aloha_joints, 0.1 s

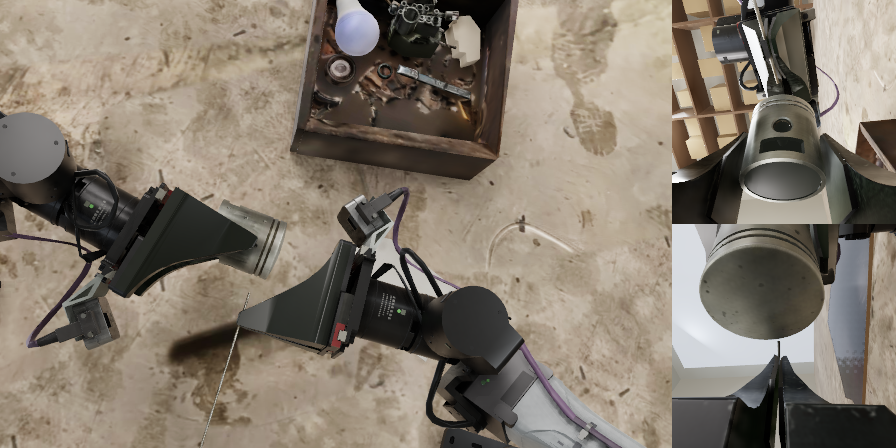R joints 64 73 36 36 -28 96, 67 -7 281, -4 100 -2, -11 -2 -99, 1. L joints -59 67 34 29 41 99, 123 30 280, -18 -98 -5, 12 2 -99, 57. Camera 11 3 866, 27 -9 -96, 30 -94 17
[-1.030, 1.174, 0.600, 0.510, 0.720, 1.728, 0.65, 1.119, 1.276, 0.634, 0.628, -0.491, 1.673, 0.02]

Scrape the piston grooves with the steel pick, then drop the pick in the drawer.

[-1.030, 1.186, 0.596, 0.505, 0.717, 1.740, 0.18, 1.120, 1.270, 0.634, 0.634, -0.496, 1.676, 0.00]
